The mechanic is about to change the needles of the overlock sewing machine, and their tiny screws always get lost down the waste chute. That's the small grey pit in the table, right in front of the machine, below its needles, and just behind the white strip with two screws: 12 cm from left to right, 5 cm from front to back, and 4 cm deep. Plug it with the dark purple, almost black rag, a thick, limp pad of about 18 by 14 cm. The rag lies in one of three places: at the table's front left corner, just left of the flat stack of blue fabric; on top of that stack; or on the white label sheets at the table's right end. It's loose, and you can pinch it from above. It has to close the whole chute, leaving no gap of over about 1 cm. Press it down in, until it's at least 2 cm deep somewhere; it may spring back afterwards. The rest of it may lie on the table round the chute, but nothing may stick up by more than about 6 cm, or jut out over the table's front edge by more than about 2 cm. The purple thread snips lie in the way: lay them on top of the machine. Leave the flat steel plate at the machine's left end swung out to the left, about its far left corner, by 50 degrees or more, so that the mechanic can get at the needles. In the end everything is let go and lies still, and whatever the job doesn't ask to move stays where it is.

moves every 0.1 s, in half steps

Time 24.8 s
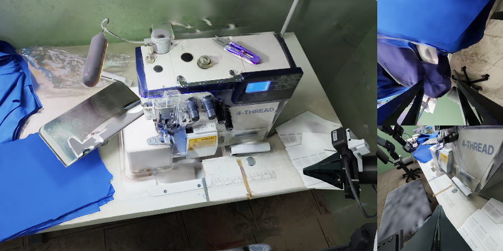C558 R576649317413547515526519595000 L367675277462587532528544414061

L505510497
L505510497
L505510497
L505510497
L505510497
L505510497
L505510497
L505510497497500495460
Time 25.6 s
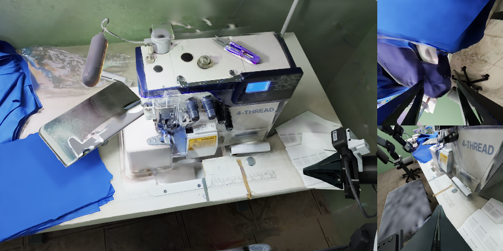C558 R576649317413547515526519595000 L367674278462587532528544415051

L505510497497500495460
L507512496495500495460
L504508499499500498477
L509512496495500495485
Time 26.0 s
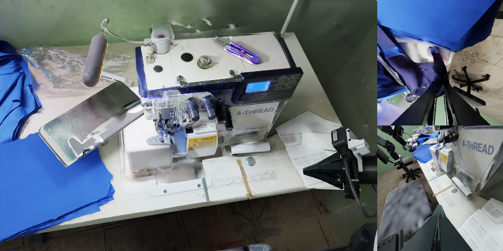C558 R576649317413547515526519595000 L367674278462586532528544415015

L510512494495500495485
L508512494497500495485
L508510494
L510512494497500495490
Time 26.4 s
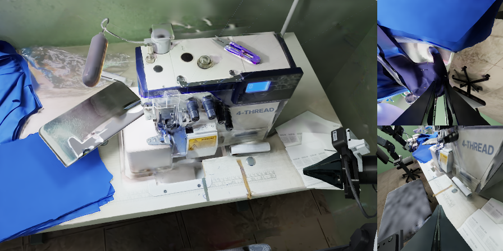C558 R576649317413547515526519595000 L367675278462586532528544415015

L507512496
L507512496495500495490
L500500500500500500490
hold
L500498500
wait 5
L503474497
L505448497497500497490
L501424504499500498490
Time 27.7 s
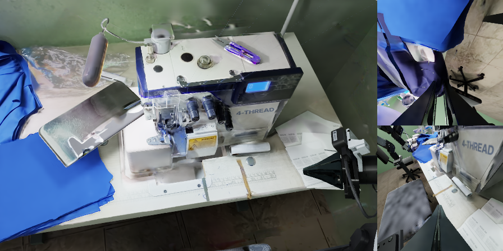C558 R576649317413547515526519595000 L370673274466590527530537412015

L489404520
L488384534509502506486
L492374539508502508487
L501370546508504508487
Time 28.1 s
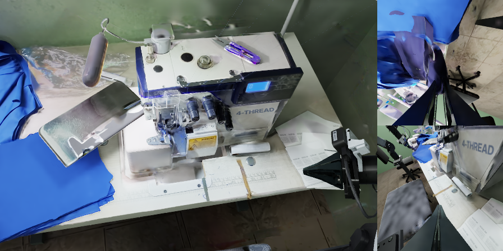C558 R576649317413547515526519595000 L372659275471592524529533410014

L505370547506502510490
L521376548506502510490
L535380552506502510490
L555390555506502508490
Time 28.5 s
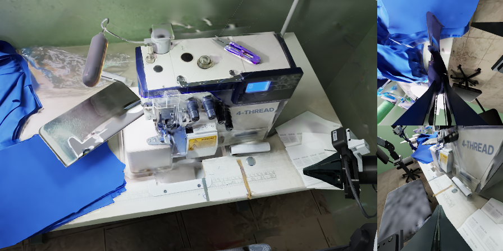C558 R576649317413547515526519595000 L380643281474594522522528407014

L563394561510498511490
L565414555512494511490
L560430548514490510490
L552442540515488508490
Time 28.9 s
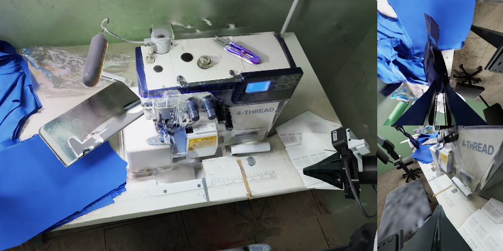C558 R576649317413547515526519595000 L393634287474594521515526405013

L531452534517486506490
L525460531517488506490
L526466527515490506490
L529466526515494506490
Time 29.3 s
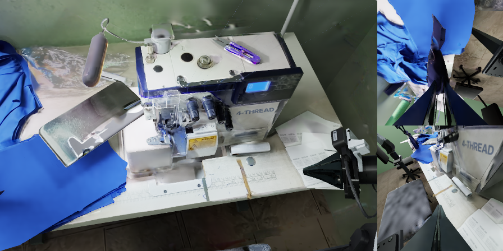C558 R576649317413547515526519595000 L399632289473594522516527405013

L525468525515494506490
L519468525515494506490
L515468524513494505490
L513468524514494503490
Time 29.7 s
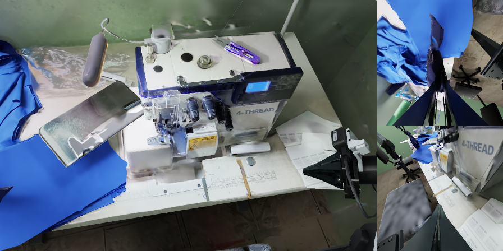C558 R576649317413547515526519595000 L403631290472594521517527405013

L515468522514496503490
L515468522516498504490
L513470522514498503490
L507470520514496503490
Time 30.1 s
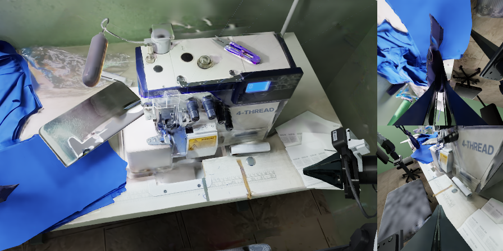C558 R576649317413547515526519595000 L406631291472594522517527405013

L503472519514496503490
L502472519514498503490
L500472518513498505490
L500472518513500505490
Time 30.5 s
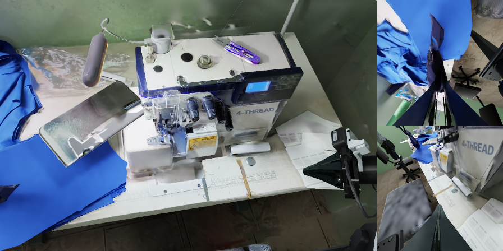C558 R576649317413547515526519595000 L406631291472593522518528405013

L500472518514500503490
L498478516512498503490
L498486510508498502490
L499492506
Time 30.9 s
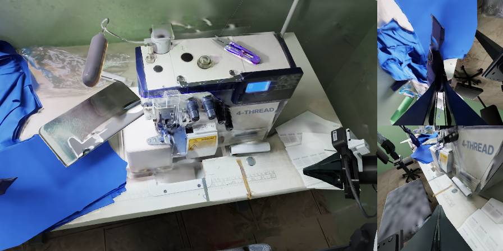C558 R576649317413547515526519595000 L406628293470592526518532407013

L501494504
L501496502
hold
hold
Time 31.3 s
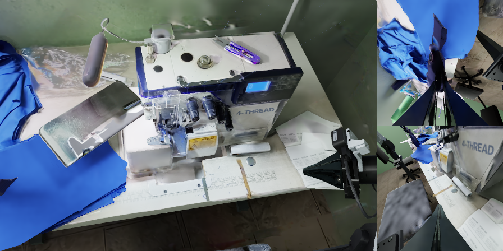C558 R576649317413547515526519595000 L406627293470592526518533407013

hold
hold
hold
hold
hold
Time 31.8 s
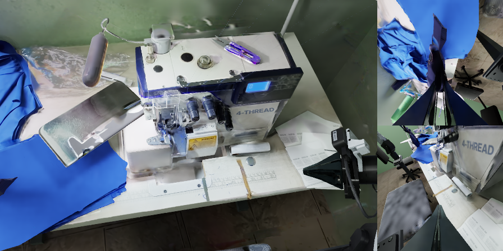C558 R576649317413547515526519595000 L406627293470592527518533407013

hold
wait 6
L530504495500502498490
L560506492503504497490
L579508488503502495490
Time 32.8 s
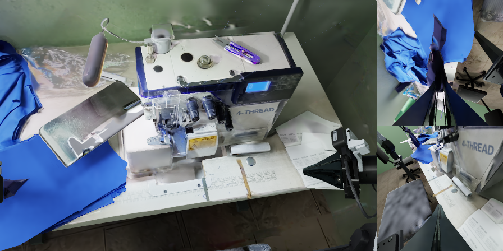C558 R576649317413547515526519595000 L413627293474592530514534407013

L551508492501494496490
L551510494501492496490
L562508492503492497490
L579510490503496497490
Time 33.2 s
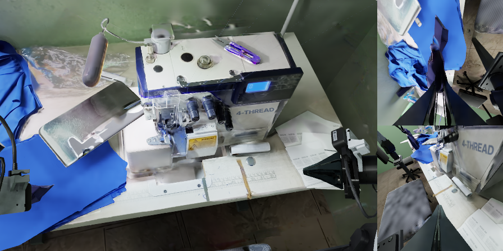C558 R576649317413547515526519595000 L424628291478592532513535407013

L551508494502492499490
L550508498502490499490
L560508500504492499490
L576510500504496499490
